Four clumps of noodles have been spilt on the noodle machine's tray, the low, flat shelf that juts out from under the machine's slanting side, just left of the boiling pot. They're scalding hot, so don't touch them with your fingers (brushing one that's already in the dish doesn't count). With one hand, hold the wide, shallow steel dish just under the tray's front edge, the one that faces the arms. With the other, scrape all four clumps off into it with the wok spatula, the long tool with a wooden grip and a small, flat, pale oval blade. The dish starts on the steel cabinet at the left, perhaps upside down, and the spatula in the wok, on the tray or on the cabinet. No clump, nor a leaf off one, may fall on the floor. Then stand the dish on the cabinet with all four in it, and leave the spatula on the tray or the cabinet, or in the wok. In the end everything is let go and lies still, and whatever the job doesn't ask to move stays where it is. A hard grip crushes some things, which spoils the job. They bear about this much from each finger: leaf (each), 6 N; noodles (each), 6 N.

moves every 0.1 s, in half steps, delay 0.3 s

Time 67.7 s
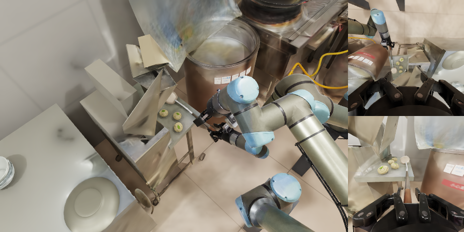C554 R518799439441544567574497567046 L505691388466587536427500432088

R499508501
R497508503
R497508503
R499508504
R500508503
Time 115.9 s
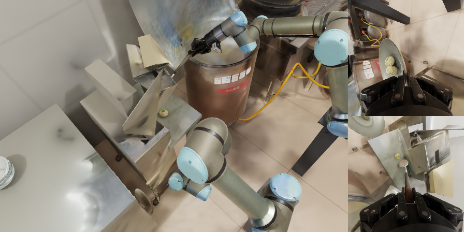C554 R496721511421562506439424479025 L498818402537564567454576453006

R495524482
R504522476
R508522474499502499490
R507510481
R512502484
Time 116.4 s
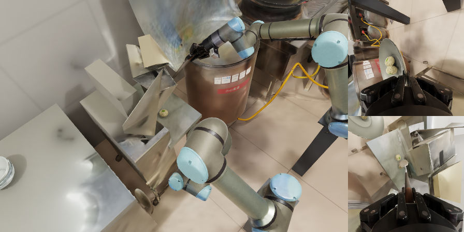C554 R494727508422563506438424481025 L498818402537564567454576453006

R519496483
R526496478
R524496478
R525496480
R524496478
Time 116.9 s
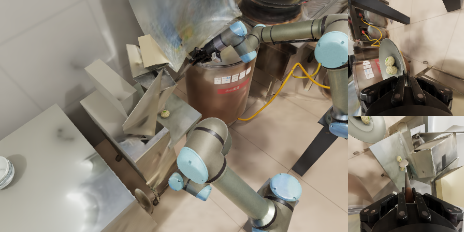C554 R497729503423563506437424482025 L498818402537564567454576453006

R526496478
R524498478
R525498480
R524498478
R526496478
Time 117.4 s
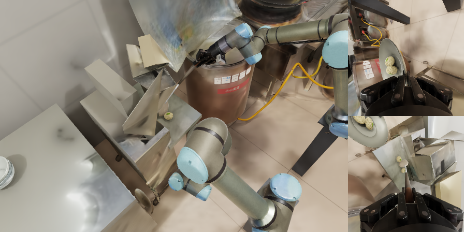C554 R502729499423563506437424482025 L498818402537564567454576453006

R524496478
R525496480
R524498478
R526498478
R524498478
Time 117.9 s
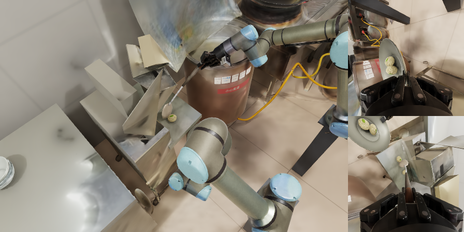C554 R507729494423563506437424482025 L498818402537564567454576453006

R524496478
R524496478
R526496478
R525498480
R524498478
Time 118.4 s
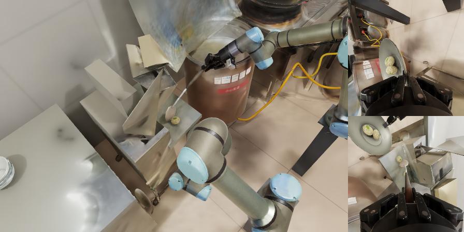C554 R513729489423563506437424482025 L498818402537564567454576453006

R524498478
R526498478
R525498480
R524498478
R524498478
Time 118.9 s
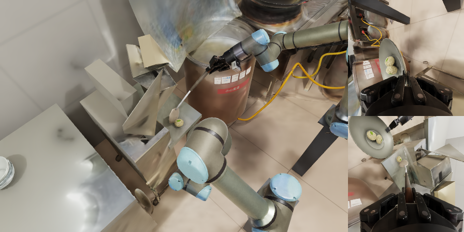C554 R518729484423563506437424482025 L498818402537564567454576453006

R526498478
R525498480
R524498478
R524498478
R526498478
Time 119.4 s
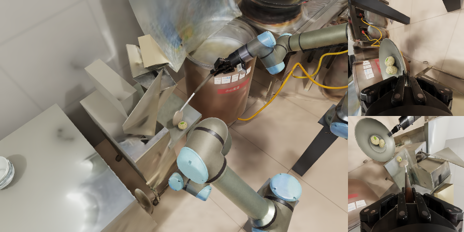C554 R524729479423563506437424482025 L498818402537564567454576453006

R525496480
R522492480
R522488480
R522488480
R524488481
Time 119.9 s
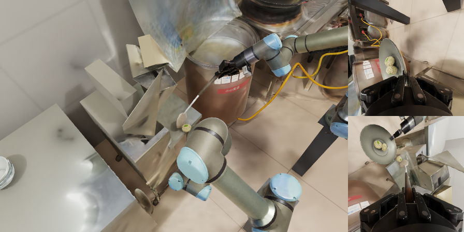C554 R529729475423563506437424482025 L498818402537564567454576453006

R515492487
R508450494
R501408499
R500414500
R500464500
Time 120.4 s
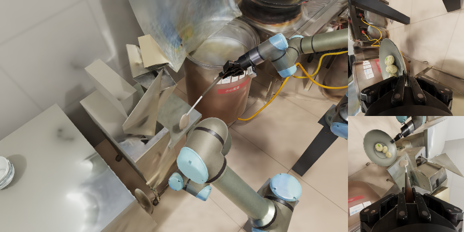C554 R533726471423563506437424482025 L498818402537564567454576453007

hold
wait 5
L484500476500494500494
L457500432501482501494
L447500414501476501494
L467500441500484500494
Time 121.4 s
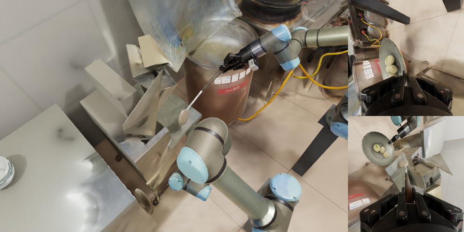C554 R533715471423563506437424482025 L498818402537564568454576453007

L491500483
hold
hold
hold
R488494522
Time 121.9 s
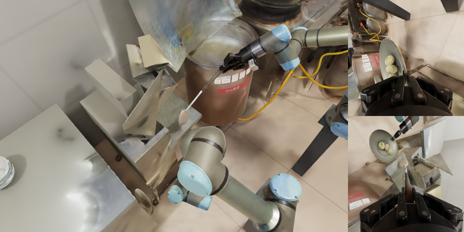C554 R533715471423563506437424482025 L491818391529564571460576449007

R457486575
R421476643
R407478688
R418484687
R447494637
R478498567
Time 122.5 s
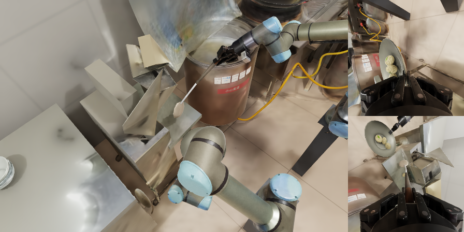C554 R527713482423563506437424482025 L491818391529564571459576449007

R495502517
hold
hold
hold
R490500507
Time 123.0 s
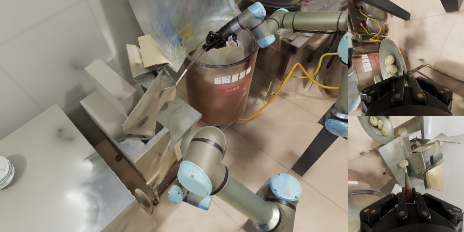C554 R515711509423563506437424482025 L491818391529564571459576449007

R462500525
R426500548501498501490
R395506563
R380514571
R376524567
R385528559
R408530545
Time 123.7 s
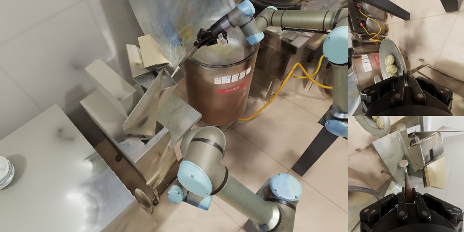C554 R502711518422562506438424481025 L491818391529564571459576449007

R440522528
R475512512
R494502503
hold
hold
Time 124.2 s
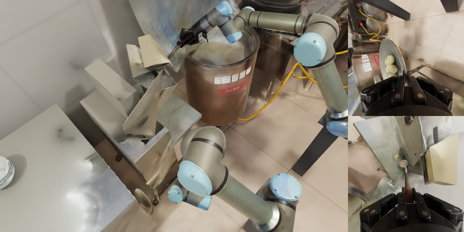C554 R481716528422562506438424481025 L491818391529564571459576449007

hold
R497510497
R494520494
R494532492
R494534492499502499490
R496534493
R493534493
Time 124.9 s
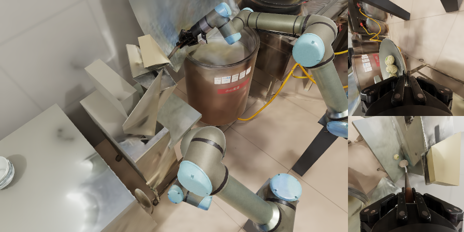C554 R480718528422562506438424481025 L491818391529564571459576449007

R494536492
R494532492499500499490
R504524487
R514518483
R522512477
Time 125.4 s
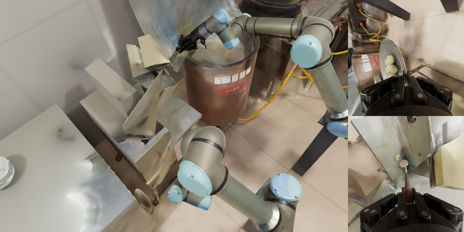C554 R479725526422563506437424482025 L491818391529564571459576449007

R518504481
R518500481
R519500480
R525498477
R524498478
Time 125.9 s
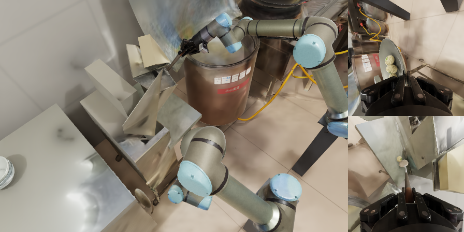C554 R482729523423563506437425482025 L491818391529564571459576449007

R524496478
R524498478
R524498478
R522498480
R522498480
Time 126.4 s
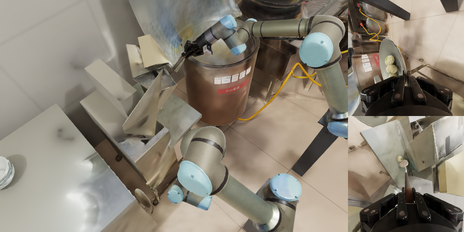C554 R486729519423563506437425482025 L491818391529564571459576449007

R524498478
R525498477
R524498478
R522498480
R522498480
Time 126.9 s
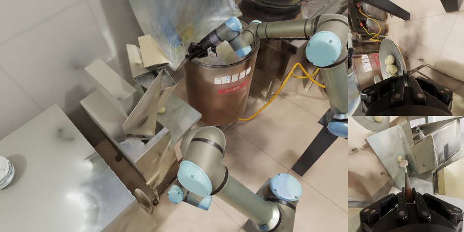C554 R492729514423563506437425482025 L491818391529564571459576449007

R525498477
R524498478
R524498478
R522498480
R525500477
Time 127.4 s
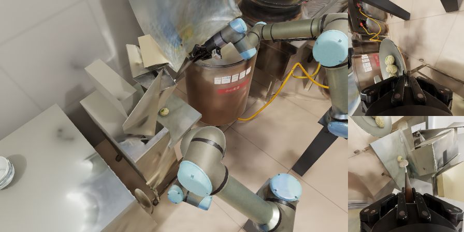C554 R498729509423563506437425482025 L491818391529564571459576449007

R522500480
R524500478
R522498480
R525498477
R522498480
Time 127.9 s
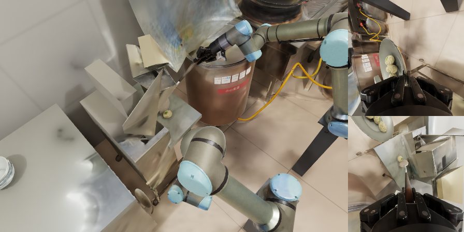C554 R503729504423563506437425482025 L491818391529564571459576449007

R524498478
R524498478
R525498477
R522500480
R522500480
